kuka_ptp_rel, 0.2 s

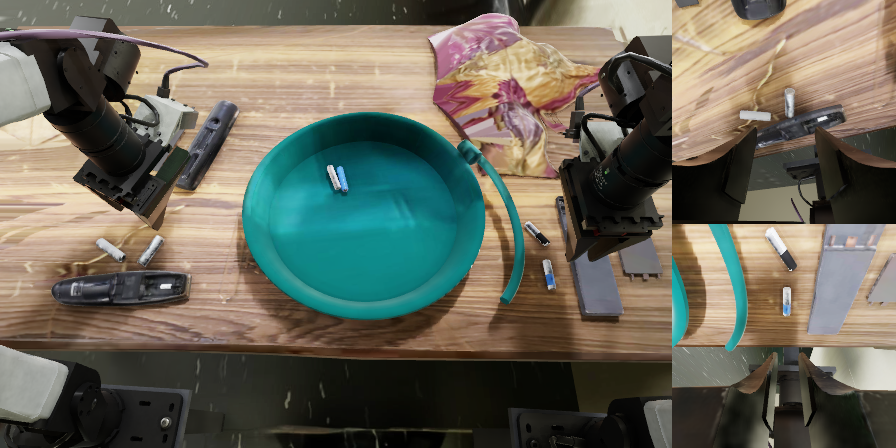R joints 5 89 64 -65 0 3, 225 -287 100, -1 0 -100, 4 -100 0, 22. L joints -4 94 65 -58 0 21, 264 301 85, 6 -1 -100, -42 -91 -2, 62. Camera 7 -1 599, 43 5 -90, 5 -100 -2

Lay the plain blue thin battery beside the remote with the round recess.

L: PTP_REL {A1 -3.91, A2 1.80, A3 3.56, A4 -1.21, A5 0.17, A6 -0.29}
L: GRIP(63.1)
